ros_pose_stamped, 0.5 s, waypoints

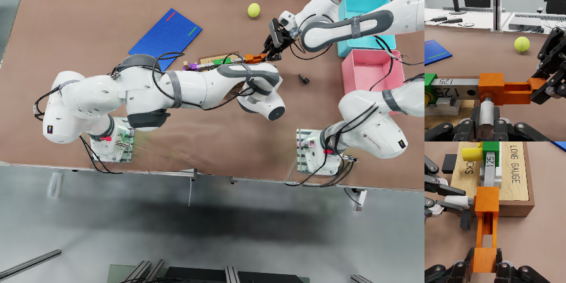R 398 -209 113, -13 49 -86, 97 26 0, 26. L 328 -145 113, 84 22 -50, 26 -97 0, 18. Camera -246 9 1035, 22 1 -98, 6 -100 0
right_pose: {position: {x: 0.3976, y: -0.2093, z: 0.1134}, orientation: {x: -0.588, y: -0.765, z: -0.162, w: 0.209}}
right_gripper: {position: 0.0265}
left_pose: {position: {x: 0.3275, y: -0.1445, z: 0.1132}, orientation: {x: -0.859, y: -0.111, z: -0.495, w: 0.067}}
left_gripper: {position: 0.0180}

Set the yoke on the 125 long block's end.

right_pose: {position: {x: 0.3962, y: -0.1987, z: 0.1126}, orientation: {x: -0.592, y: -0.761, z: -0.162, w: 0.208}}
right_gripper: {position: 0.0001}
left_pose: {position: {x: 0.3258, y: -0.1339, z: 0.1122}, orientation: {x: -0.859, y: -0.109, z: -0.497, w: 0.064}}
left_gripper: {position: 0.0003}
